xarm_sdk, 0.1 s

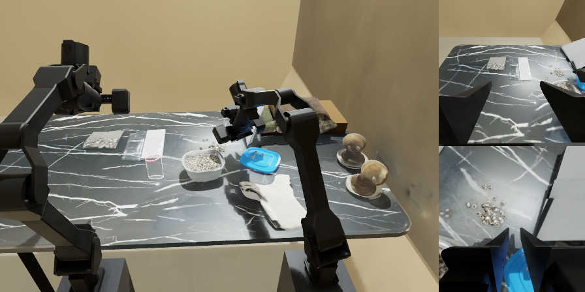R 515 -115 52, 42 17 -89, 42 -91 2, 18. L 350 276 278, 75 1 -66, 0 -100 -1, 86. Camera -415 -13 675, 82 -4 -57, -5 -100 0
right.set_servo_cartesian([515.0, -114.8, 52.3, 178.4, -27.0, 25.8])
right.set_gripper_position(180)
left.set_servo_cartesian([349.6, 276.1, 277.8, -179.1, -49.0, -0.6])
left.set_gripper_position(849)

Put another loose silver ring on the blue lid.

right.set_servo_cartesian([540.2, -86.9, 50.7, 179.2, -29.5, 9.1])
right.set_gripper_position(191)
left.set_servo_cartesian([349.6, 276.4, 277.9, -179.1, -49.0, -0.5])
left.set_gripper_position(850)
